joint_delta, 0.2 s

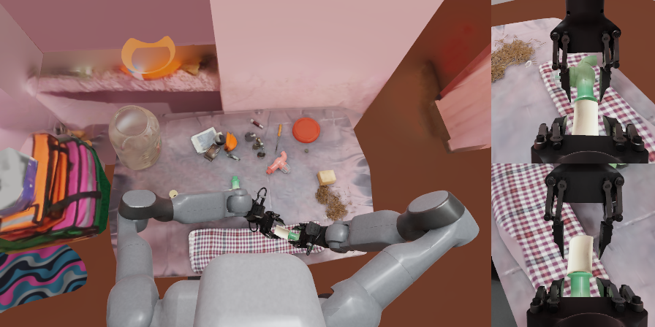R joints 43 36 -144 116 61 0 5, 269 -218 33, 14 39 -91, 95 -32 0, 51. L joints 2 -73 76 -82 -33 15 31, 285 -177 37, -24 -64 -73, -94 35 0, 57. Camera 76 -20 1355, 36 -1 -93, -1 -100 1

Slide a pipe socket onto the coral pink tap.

R514497492507500496497501 L495507498488498509503501
